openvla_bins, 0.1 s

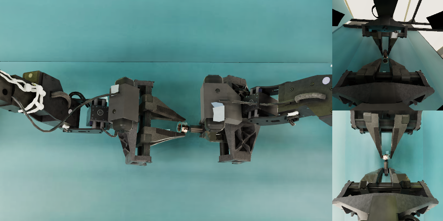R 75 36 777, -56 23 80, 0 -96 28, 20. L 26 31 763, 94 11 31, -2 96 -29, 24. Camera 799, 1 -29 -96

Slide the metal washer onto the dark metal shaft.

128 128 128 128 128 128 0 130 128 128 128 128 128 0
